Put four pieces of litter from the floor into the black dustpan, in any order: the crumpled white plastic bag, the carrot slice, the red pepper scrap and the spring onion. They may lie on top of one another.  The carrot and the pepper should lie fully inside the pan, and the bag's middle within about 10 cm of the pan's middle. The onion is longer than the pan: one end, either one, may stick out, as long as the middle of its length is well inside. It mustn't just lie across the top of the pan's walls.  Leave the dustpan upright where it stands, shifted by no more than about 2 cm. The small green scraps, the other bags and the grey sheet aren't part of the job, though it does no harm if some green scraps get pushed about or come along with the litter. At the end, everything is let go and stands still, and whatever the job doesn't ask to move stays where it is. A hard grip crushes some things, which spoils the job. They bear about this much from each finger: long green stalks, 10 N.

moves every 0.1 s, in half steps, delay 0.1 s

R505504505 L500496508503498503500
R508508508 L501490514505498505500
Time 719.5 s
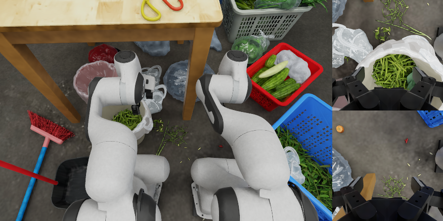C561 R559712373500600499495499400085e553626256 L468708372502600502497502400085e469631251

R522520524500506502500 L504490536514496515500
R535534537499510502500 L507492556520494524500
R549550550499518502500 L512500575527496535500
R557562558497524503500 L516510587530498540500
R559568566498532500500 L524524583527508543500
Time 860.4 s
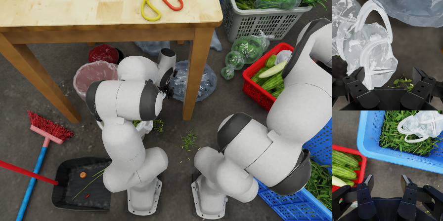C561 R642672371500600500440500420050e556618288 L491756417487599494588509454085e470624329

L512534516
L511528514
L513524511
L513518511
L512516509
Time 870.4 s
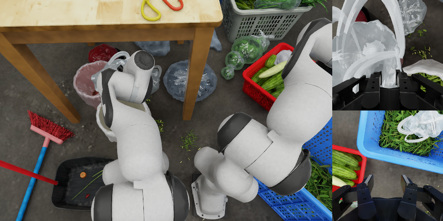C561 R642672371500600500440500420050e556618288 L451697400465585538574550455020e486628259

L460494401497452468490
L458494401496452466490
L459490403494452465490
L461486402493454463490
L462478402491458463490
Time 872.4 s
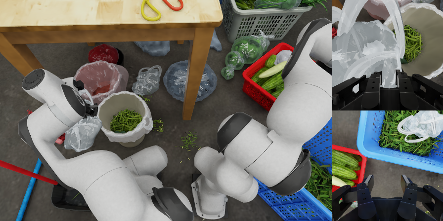C561 R642672371500600500440500420050e556618288 L420692347513598515596484522019e491637248

L491566420491478488490
L492572424489476488490
L492576430488472491490
L491580434488470493490
L488582441488468495490
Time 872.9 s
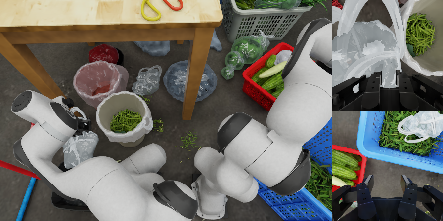C561 R642672371500600500440500420050e556618288 L415703334518598512590479539019e496637250

L487586444489468496490
L488588447487468497490
L488588449487470499490
L489588451487470499490
L489590451487470499490
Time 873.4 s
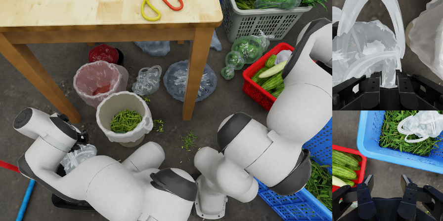C561 R642672371500600500440500420050e556618288 L409717323518598506579482559019e498633256

L489590453490470500490
L491592455490470500490
L492594457490472500490
L492594459490472500490
L496596464490474500490
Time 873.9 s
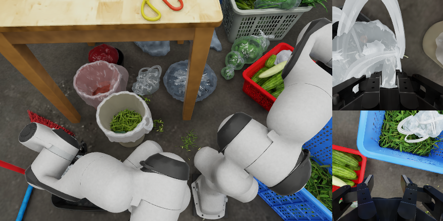C561 R642672371500600500440500420050e556618288 L404733315516599502565488575019e495628264

L496600466492476500490
L499600469492478500490
L502604475494484499490
L505604478494488499490
L507598484496490499490
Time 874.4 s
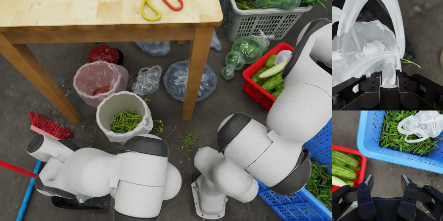C561 R642672371500600500440500420050e556618288 L400750309514599499554493584019e484622273

L509576488497492497490
L511564493
L512554499
L514548507
L515542511
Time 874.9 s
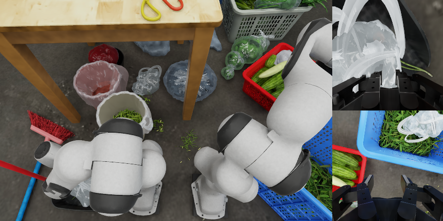C561 R642672371500600500440500420050e556618288 L399763306514599496551496586019e471619282

L517536512
L517530512
L517526512
L517524510506502499490
L517524510506502499490
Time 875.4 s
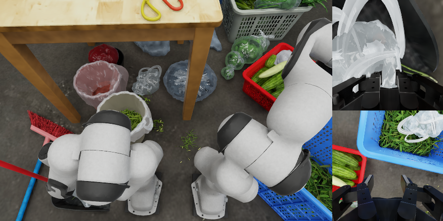C561 R642672371500600500440500420050e556618288 L399769306514599495549497587019e463618287

L519520510506504499490
L519516512507504496490
L519510512507504496490
L519504512508502498490
L517502512508502498490
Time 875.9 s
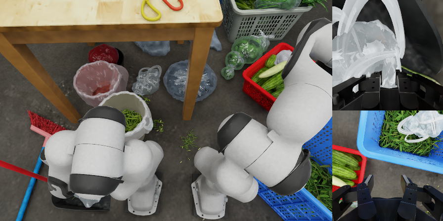C561 R642672371500600500440500420050e556618288 L399772306514599495550497587019e460619290

L517500512508502498525
L517500512508502498525
L517500510508502498525
L512498509506502499517
L508496508504502499509
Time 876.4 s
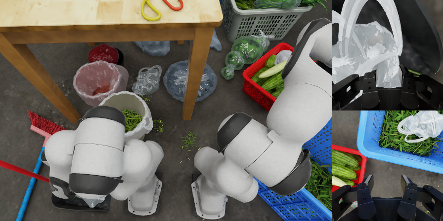C561 R642672371500600500440500420050e556618288 L401772306515599496550495586040e460619290

L504494507
L501494506
L500496502
hold
hold
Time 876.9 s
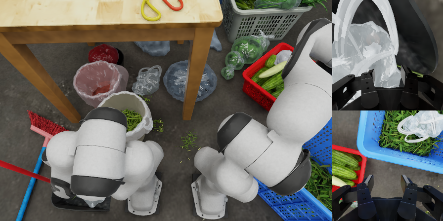C561 R642672371500600500440500420050e556618288 L401772307515599498551494586044e461619289

hold
hold
hold
hold
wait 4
L496476499
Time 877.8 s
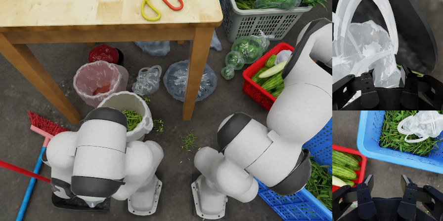C561 R642672371500600500440500420050e556618288 L401772307515599498551494586044e461619289

L492452500
L485410495
L479374491
L482346476498500509540
L487332464496500511540
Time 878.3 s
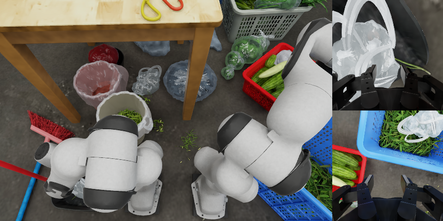C561 R642672371500600500440500420050e556618288 L401762307519598498552491585046e471619282

L499332451495502512537
L507340441495502512529
L507388453495502512521
L503434469494502510512
L500472482494502508500
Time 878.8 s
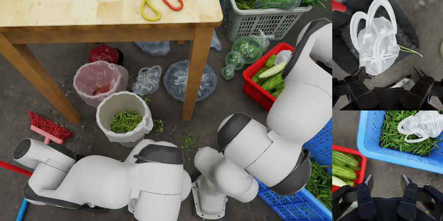C561 R642672371500600500440500420050e556618288 L401735300516599499554492584083e496627268

L499494486491502504500
L497500486491502504500
L497502486490500502500
L497502488492500502500
L498502492494498501500
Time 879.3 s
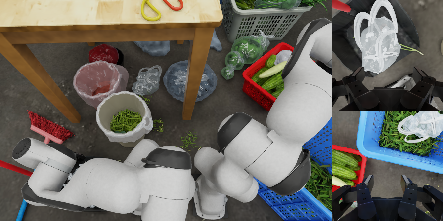C561 R642672371500600500440500420050e556618288 L401733299515599497555494583085e500629267

L499502494
hold
hold
hold
hold
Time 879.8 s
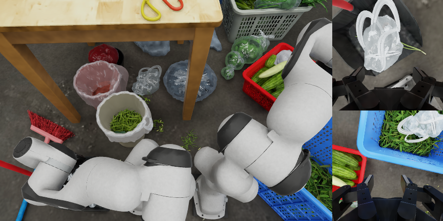C561 R642672371500600500440500420050e556618288 L401733298514599495555496583085e500629268

hold
hold
hold
hold
hold
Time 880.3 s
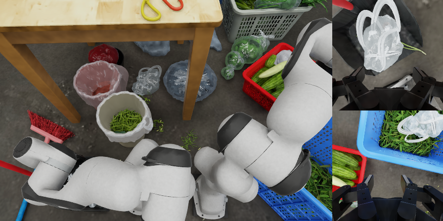C561 R642672371500600500440500420050e556618288 L401733298514599495554496584085e500629268

hold
hold
hold
hold
hold
